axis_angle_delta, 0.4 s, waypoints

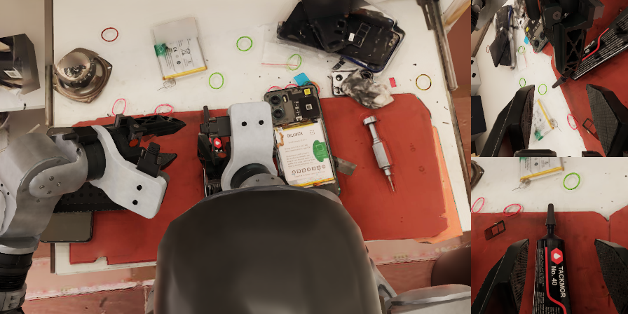R 256 16 48, 73 23 -64, 8 -96 -26, 53. L 235 74 101, 27 -73 -62, -61 37 -70, 41. Camera 44 20 731, 26 -3 -97, -10 -100 0

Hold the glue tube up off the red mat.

right position: -0.3 1.6 0.4; rotation: 0.57 -0.76 0.30 2.2; gripper: 5.1
left rotation: -0.54 0.56 0.64 0.1; gripper: 4.0
